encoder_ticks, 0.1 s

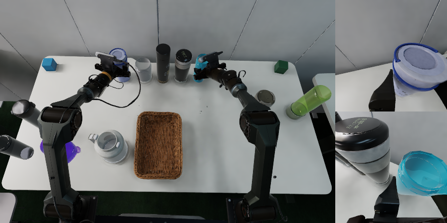R joints 7 139 -105 64 18 -78, 628 -181 102, 71 36 -60, 45 -89 0, 66. L joints -4 134 -87 30 -22 -24, 623 220 127, 88 -25 -41, -28 -96 0, 77. Camera 5 1 923, 42 -2 -91, 1 -100 2
2126,3627,854,2773,2247,1163,66,2002,3572,1056,2392,1803,1771,77

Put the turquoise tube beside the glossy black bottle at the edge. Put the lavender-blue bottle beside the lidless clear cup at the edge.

2124,3630,850,2768,2255,1162,87,2000,3573,1054,2393,1814,1770,98
